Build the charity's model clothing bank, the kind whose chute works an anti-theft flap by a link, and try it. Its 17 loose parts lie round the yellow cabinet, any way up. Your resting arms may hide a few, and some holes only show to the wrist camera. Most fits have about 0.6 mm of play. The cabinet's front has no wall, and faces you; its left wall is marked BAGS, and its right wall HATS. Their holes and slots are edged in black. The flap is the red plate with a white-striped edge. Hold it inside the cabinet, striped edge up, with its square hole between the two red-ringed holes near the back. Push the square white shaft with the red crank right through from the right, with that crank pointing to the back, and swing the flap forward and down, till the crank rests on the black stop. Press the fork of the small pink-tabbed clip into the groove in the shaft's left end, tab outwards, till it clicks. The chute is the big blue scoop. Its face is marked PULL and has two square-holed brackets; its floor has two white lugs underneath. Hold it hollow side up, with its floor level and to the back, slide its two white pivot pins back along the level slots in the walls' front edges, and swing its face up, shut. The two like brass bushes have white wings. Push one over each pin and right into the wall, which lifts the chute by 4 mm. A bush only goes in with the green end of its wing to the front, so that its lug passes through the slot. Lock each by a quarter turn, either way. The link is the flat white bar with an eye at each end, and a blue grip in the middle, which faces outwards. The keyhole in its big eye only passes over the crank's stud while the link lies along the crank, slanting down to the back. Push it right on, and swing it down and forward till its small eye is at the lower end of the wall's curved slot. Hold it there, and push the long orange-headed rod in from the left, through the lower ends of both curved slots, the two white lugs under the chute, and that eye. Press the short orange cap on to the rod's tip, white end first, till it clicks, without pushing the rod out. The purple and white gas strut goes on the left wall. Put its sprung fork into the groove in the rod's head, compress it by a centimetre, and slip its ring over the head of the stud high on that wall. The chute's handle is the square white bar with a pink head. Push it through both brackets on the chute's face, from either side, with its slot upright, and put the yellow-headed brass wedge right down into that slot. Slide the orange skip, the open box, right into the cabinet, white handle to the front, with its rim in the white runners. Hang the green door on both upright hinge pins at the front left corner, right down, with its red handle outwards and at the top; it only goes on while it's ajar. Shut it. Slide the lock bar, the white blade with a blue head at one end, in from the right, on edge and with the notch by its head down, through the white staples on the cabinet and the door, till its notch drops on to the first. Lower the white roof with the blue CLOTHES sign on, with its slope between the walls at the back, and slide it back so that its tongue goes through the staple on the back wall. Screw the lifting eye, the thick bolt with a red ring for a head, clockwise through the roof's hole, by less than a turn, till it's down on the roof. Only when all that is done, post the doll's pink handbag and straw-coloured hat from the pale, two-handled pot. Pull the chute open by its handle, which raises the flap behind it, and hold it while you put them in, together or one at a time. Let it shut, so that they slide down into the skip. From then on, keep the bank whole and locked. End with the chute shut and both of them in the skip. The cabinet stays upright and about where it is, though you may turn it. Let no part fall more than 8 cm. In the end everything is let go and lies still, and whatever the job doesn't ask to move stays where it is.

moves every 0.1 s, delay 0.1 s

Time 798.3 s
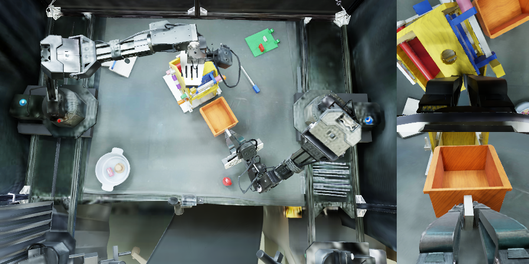C580 R524748298451525584586500550009 L490713334495600496496504600000

R497501497 L496496502
R497502496 L497496502
R497501497 L497496502
R497501497 L496496503
R497501497 L496496502
R497501497 L496496502
R497502496 L496496502
R497501497 L496496502
R498501497 L496496502
R498501497 L496496502
R498501497 L496496502
R498501497 L496496503
R498501497 L496496502
R497501497 L497496502
R497501498 L497496502
R498501498 L496497502
R498501497 L496497502
R498500498 L497496502
R498500497 L496497502
R498501497 L496496502
R498501497 L496496502
R498501498 L497497502
R498500498 L496496502
R498501497 L497498502
R498501497 L497501502
R498500498 L496503502
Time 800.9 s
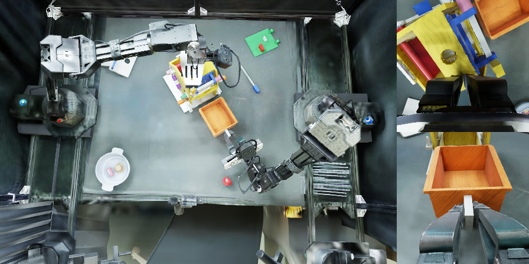C580 R524749298451525583586500551009 L490713334496600496496504600000

R498501498 L497504502
R498500498 L496506503
R498501497 L497507502
R498501498 L497507502
